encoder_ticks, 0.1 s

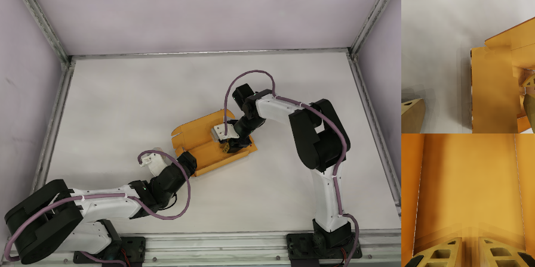R joints 26 124 83 -46 -38 -88, 316 -39 15, -24 56 -79, 92 40 0, 12. L joints -55 76 21 9 -30 -80, 239 110 50, 75 -20 -63, 32 -72 62, 85. Camera -141 21 943, 49 2 -87, -1 -100 -3
2344,3462,2996,1519,1621,1051,12,1428,2914,2287,2150,1702,1137,85

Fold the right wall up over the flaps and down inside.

2344,3465,2991,1519,1644,1050,12,1424,2910,2295,2157,1700,1134,86
